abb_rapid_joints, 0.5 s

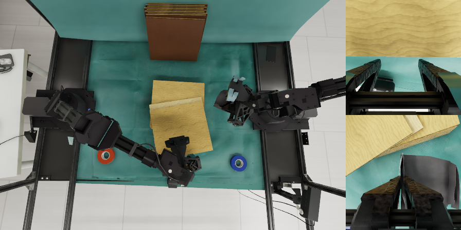R joints 10 -32 52 -14 45 40, -15 -209 142, 8 46 -88, 93 -36 -10, 3. L joints -27 51 -48 5 92 -128, -238 -27 61, 11 4 -99, 19 -98 -2, 57. Camera -162 16 794, 17 -2 -98, 0 -100 2
T_ROB_R: MoveAbsJ [9.7,-32.3,52.1,-13.6,44.7,40.5], vmax, fine, tool0;
T_ROB_R: g_MoveTo 3.1;
T_ROB_L: MoveAbsJ [-26.6,51.0,-48.0,5.1,91.7,-128.0], vmax, fine, tool0;
T_ROB_L: g_MoveTo 56.8;

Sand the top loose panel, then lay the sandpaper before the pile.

T_ROB_R: MoveAbsJ [9.7,-32.3,52.0,-13.6,44.7,40.5], vmax, fine, tool0;
T_ROB_R: g_MoveTo 0.0;
T_ROB_L: MoveAbsJ [-26.6,50.4,-47.9,5.1,91.7,-128.0], vmax, fine, tool0;
T_ROB_L: g_MoveTo 57.9;
